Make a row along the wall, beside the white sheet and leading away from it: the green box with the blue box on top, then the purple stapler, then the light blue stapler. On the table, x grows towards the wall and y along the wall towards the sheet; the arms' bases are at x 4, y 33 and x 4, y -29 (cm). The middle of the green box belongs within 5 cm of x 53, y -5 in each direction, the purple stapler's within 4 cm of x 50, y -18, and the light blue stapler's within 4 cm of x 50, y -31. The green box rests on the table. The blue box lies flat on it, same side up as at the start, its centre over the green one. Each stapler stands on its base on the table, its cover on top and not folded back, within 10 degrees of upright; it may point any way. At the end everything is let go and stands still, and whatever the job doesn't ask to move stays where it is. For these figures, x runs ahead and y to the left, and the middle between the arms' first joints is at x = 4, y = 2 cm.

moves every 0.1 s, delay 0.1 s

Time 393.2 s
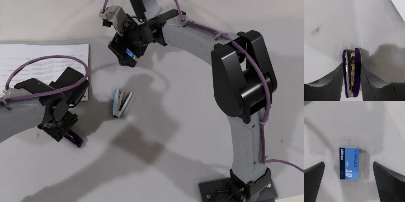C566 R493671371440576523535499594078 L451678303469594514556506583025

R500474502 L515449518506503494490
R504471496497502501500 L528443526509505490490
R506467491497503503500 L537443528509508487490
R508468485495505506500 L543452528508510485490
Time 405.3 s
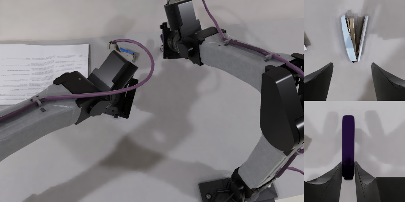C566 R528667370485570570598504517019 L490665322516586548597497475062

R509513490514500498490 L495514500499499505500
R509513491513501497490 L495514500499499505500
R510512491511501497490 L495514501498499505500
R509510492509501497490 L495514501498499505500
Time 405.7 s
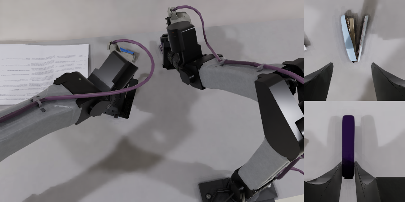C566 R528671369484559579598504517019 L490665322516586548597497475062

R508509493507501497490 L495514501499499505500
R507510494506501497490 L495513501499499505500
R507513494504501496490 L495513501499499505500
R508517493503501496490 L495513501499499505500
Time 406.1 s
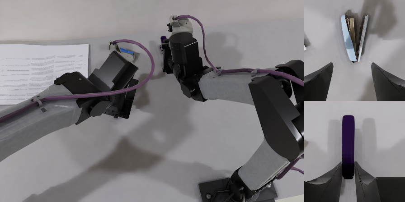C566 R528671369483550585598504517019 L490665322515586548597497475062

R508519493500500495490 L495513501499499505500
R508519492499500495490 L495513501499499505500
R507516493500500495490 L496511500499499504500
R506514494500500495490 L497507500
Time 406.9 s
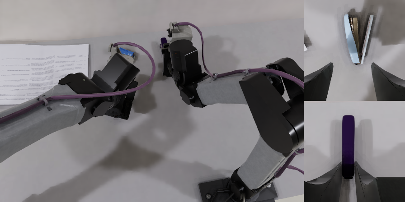C566 R529674369483547586598503517019 L489668322512587548597500476062

R506510494498501496490 L499502500
R506510494498500496490 L499502499
R506510494498500496490 L499502500
R506510494498500496490 L499502500
R506510494498501496490 L499502499
R506510494498501496490 L499502499
R506509494498501497490 L499502499
R505509494498500497490 L499502499
R505509495499500497490 L499502500
R505508495499500497490 L499502499
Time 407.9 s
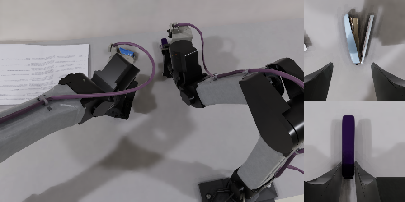C566 R529675369484548586598502517019 L489668322512587548597500476062

R504508495499500497490
R504507496499500497490
R504507496499500497490
R504507496
R504507496
R504507496
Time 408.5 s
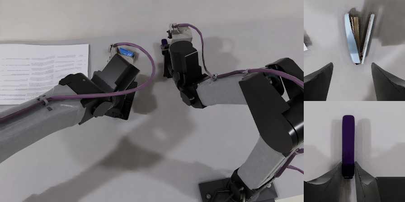C566 R529675368484548586598502517019 L489668322511587547597501476062

R503506497
R502503498
hold
hold
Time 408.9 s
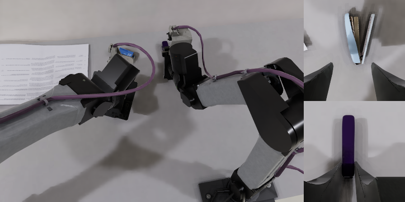C566 R530676368485549586598500517019 L489669322511587547597501476062

L503503502
L506506503
L508511504
L508513504
L506508504
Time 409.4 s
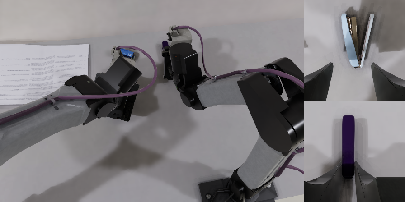C566 R530676368485549586599500517019 L490673322511588547597501475062

L502508501
L501509501
L501510500
L500510500
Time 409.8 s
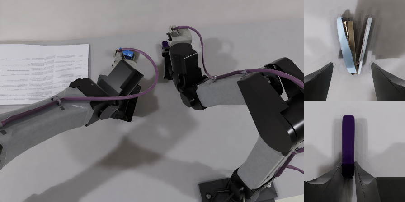C566 R530676368485549586599500517019 L491676323511587547597501475062

L500509500
L500508500
L501506500
L500504499
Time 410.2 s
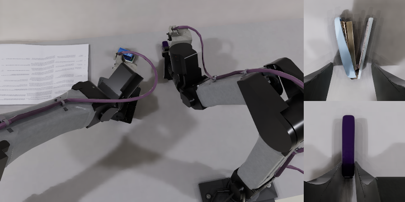C566 R530676368485549586599500517019 L491678323512587548597501475062

L499503499
L499503499
L499503499
L499503499
L499503499
L499503499
L499503499
L499502499
L499502499
L499503499
L499502499
L499502499
L499502499
L499502499
L499502499
L499502499
L499502499
L499502499
L499502499
L499502499
L499502499
L499502499
L499502499
R500500500500500500540 L499502499499500500460
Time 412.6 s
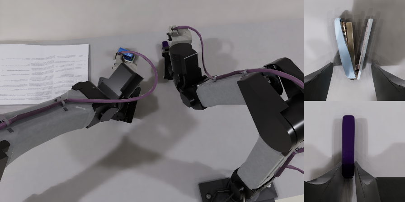C566 R530676368485549586599500517022 L491678323512587548597500476054

R500500500500500500540 L499502499499500500460
R499500500499500500536 L498502499499500501460
R498500500499500501506 L497502499499500501476
L497502499500500501477
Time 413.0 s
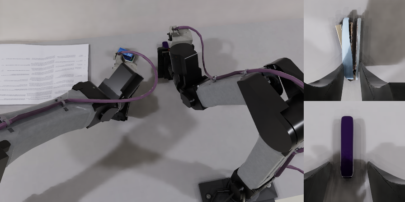C566 R531676368486548586599499516061 L492678323512587548597499476023

R498500500 L497502499500500502478
R497500500 L497502499499500502478
R497500500 L497502499
R498500500 L497502499
R497500500 L497502499
R497500500 L497502499
R497500500 L497502499
R497500500 L497502499
R498500500 L497502499
R497500500 L497501500
R497500500 L497501499
R498500500 L497501500
R497500500 L497501500
R497500500 L497501500
R498500500 L497501500
R497500500 L498501500
R497500500 L497502500
R498500500 L498501500
R498500500 L497502499
R497500500 L497501500
R497500500 L497502499
R497500500 L497501500
R497500500 L497501499
R497500500 L497502499
R498500500 L497502500
R498500501 L497501499
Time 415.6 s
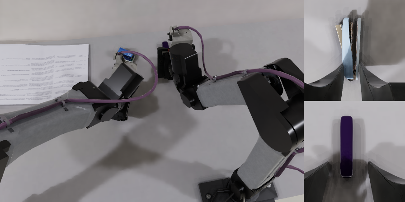C566 R531676368486549586599500516061 L492678323512587548597499476023

L497502499
L497502500
R498498500 L497498499
R498495499 L497495500
R499489497 L498484501
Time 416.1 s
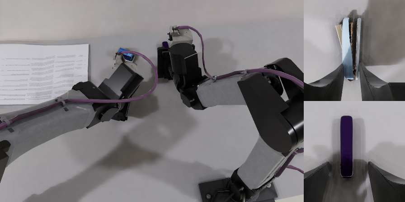C566 R531676367487550586599500515061 L491678322511588547597500476023

R499482497 L499474502
R499470495 L503460504502503499490
R498459495504499502500 L507448508505505496490
R496449493505498504500 L511441510508510494490
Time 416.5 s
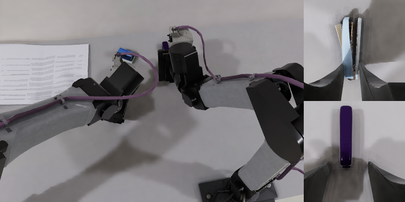C566 R532673362487555582598498517061 L488676319505591540597506475023

R496446492505498506500 L513436511511514492490
R494450488502497510500 L514439509512520491490
R490453485500495513500 L513446506512525491490
R486459482497493518500 L511455502511528492490
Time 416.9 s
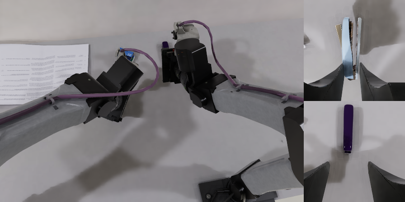C566 R533664355483559579598501520061 L489668319512589543592506462023

R483463480494491521500 L508463498510530493490
R481467477492489523500 L507468495509532494490
R481469477490489524500 L506468496509532494490
R480469476490488524500 L506466497510532493490
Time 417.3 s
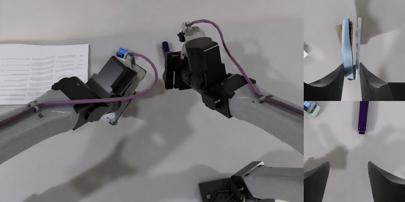C566 R530660344467566567594519528061 L489666316525588540579506438023

R480469474489488524500 L506465497510532493490
R480468474490487524500 L507465496510532493490
R480467473490487525500 L508466496511532492490
R480468473489487524500 L507466496511532492490
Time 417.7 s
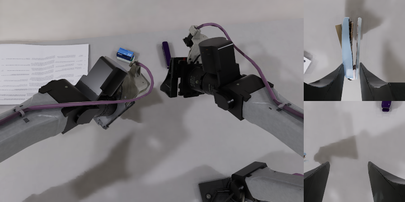C566 R527656333447568550585542532061 L489664313536587533558507419023

R481469470488487524500 L507466496511533492490
R482470469488487523500 L508466496511533492490
R483470469489487524500 L507467494510533492490
R485472467488487523500 L507467493510533492490
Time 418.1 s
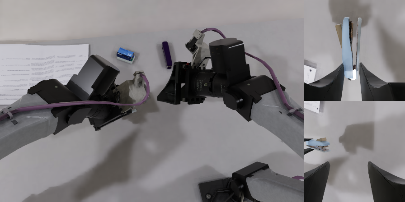C566 R522651321427562530569565532061 L489662311546586522530509405023

R487476464486486522500 L507467493511533491490
R488478463485486522496 L508465494512533490490
R488478463486486522500 L508464494512533490490
R489477463486487522500 L508464494511533490490
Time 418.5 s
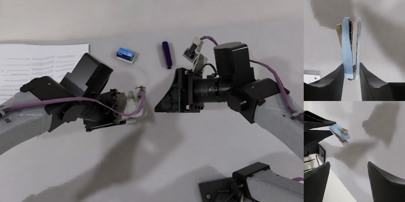C566 R519648311416552512554580526058 L488662307551585511505510401023

R489477464486487522500 L510463496512533489490
R487479468488488520500 L513459500514533487490
R487483471489490517500 L515458503514533487490
R485489477491492513500 L515460503514531487490
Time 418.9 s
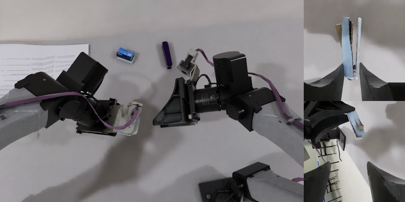C566 R515645300407535495534592519058 L486660302553585495472511405023

R485494483493494509500 L515463504513529487490
R487496489494496506500 L513469504511524488490
R489500493495498503500 L513471505510521488490
R491502497496500502500 L513472505509519488490
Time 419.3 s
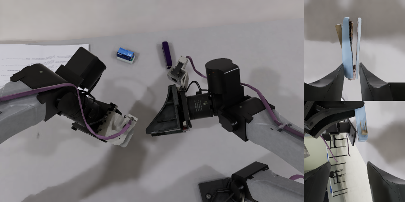C566 R511644296405530490528595517058 L487658301553584487454515413023

R492503499 L513472505509517489490
R492504502 L512472505509516489490
R494503503 L512473506508512489490
R495503504 L512473505507513489490
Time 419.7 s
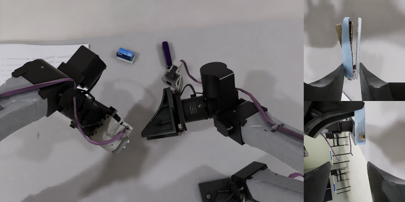C566 R509646295405529488527595514058 L487657300551584482442518420023

R494503504 L511473504507515490490
R495502504 L511473505507514490490
R497501504 L512474506508512489490
R498500504 L512475507507508489490
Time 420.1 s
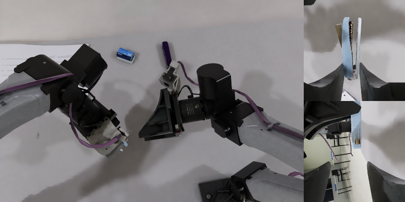C566 R508646295405529488527595513058 L487656299549584477433520428023

R499500504 L511475507505505489490
R499500504 L511475507504503490490
R499499504 L510476507504502490490
R499499504 L510476506504502490490
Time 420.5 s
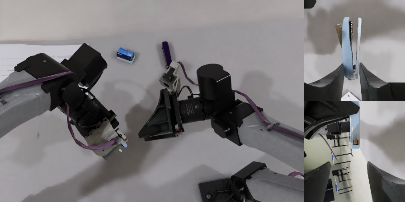C566 R508647295405529488528595513058 L487656299549584476431521430023

R499499504 L510476506504502490490
R499499504 L510476506504502491490
R498499504 L510476506504501491490
R499499504 L510476506504501491490
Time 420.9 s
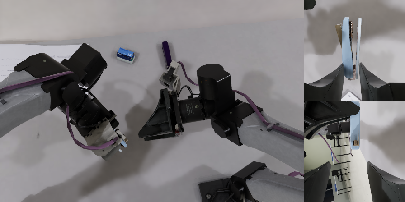C566 R508646295405529489527595514058 L487656299549583476431521431023

R499500503 L510476506504501491490
R500500502 L510476506504501491490
R500500502 L510476506504501491490
R499499502 L510476506504501491490
R500499502 L508479505503501492490
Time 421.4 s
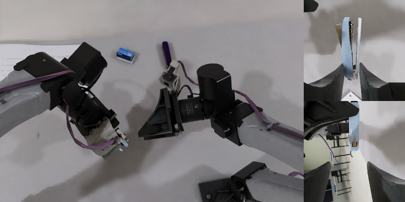C566 R508646295405529489527595514058 L488654300552582477431524431023

R500500502 L505484503503501494490
R500499502 L503488501502501496490
R500500502 L502490500502500497490
R500499502 L501491501502500497490
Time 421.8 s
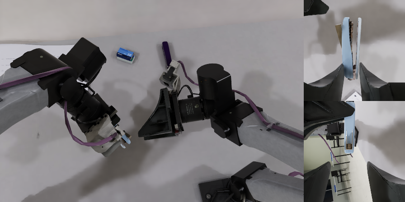C566 R508646295405529489527595514058 L490652300554581476432526432023

R500499502 L501491500502500498490
R500499502 L500491500
R499500502 L500491500502500498490
R499499502 L501491501502500498490
L501491501502500498490
L501491501503500498490
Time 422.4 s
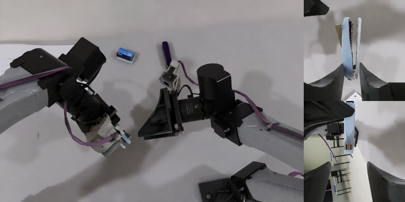C566 R508646296405529489527595514058 L490652300554581476432526432023

L501492501503500498490
L500492500
R495502501 L500496499501500499490
R490504501500500501500 L500500500500500500490
R484508499498500501500
R480511498496500500500
R478511498495501499500
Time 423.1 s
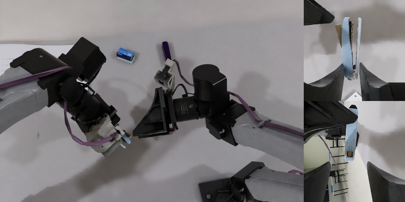C566 R502648296404525488523596518058 L490652300554581476432526432023

R478510498495502498500
R482508499496503498500
R486505501497503498500
R491502503498503499460
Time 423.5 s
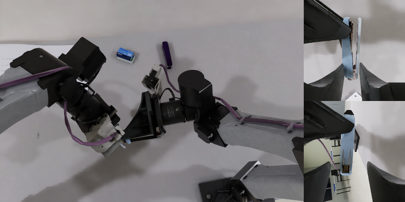C566 R496651294404527488525596514050 L490652300554581476432526432023

R495500503499502499460
R497498503500501500460
R499500503500501499481
R499500503500501499483
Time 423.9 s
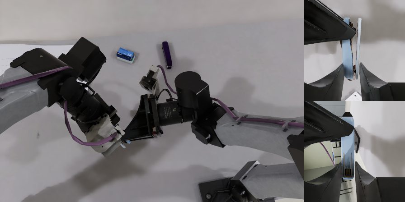C566 R496650294404526488525596513019 L489652301554581477432526432023

R499500503500501499483
R498500503500501499483
R499500503 L500499499500500499540
R499500503 L500499499500500499540
R498499503 L500499499500500500531
R498497502 L499499500
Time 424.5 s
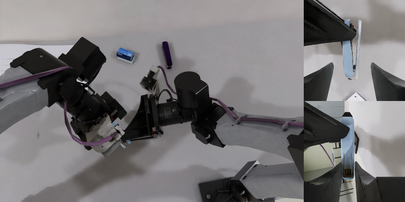C566 R496651295405528489527596512019 L490652300555580476432526432062

R498497502 L496496502
R498496501 L494493503
R498496501 L489484507
R498496501 L485478509
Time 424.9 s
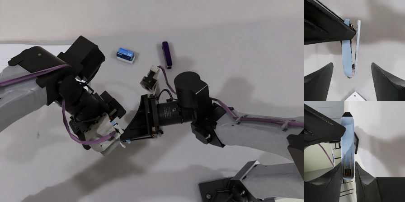C566 R496652295405528489527596512019 L487649301554580475432524431062

R501496503503501501490 L480473514503499499500
R503497505504502500490 L475471517504498499500
R503496505505502500490 L481479515504499499500
R509495510510505499490 L479483516504498499500
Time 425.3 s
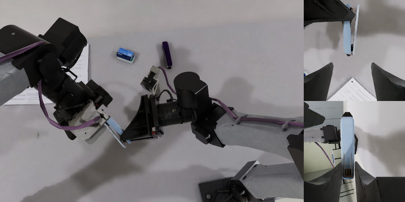C566 R496653295405530490529595511019 L481641305556580477435525429062

R515493515514508499490 L474484517503496500500
R514492515514507500490 L478488516502496500500
R518496517516510498490 L480494516502495500500
R524500520518513495490 L480499515501494501500
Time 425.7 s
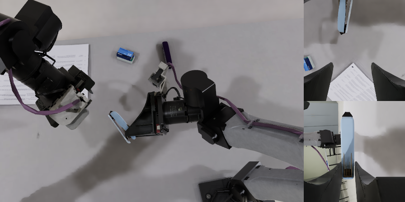C566 R500652298406533500533593517019 L473636309558580482439528426062

R529500525522516494490 L481501513500494502500
R529498528524517493490 L485502511500495502500
R530500528524517492490 L491504507
R531502529523517492490 L495505504
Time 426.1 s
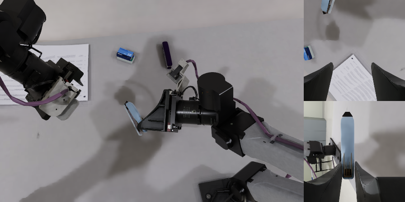C566 R510652306411538525545585528019 L468635312559580487444528422062

R532502530523517491490 L497505503
R533503529522518490490 L497505502
R533502529522518490490 L497505502
R534502529522518490490 L497505502
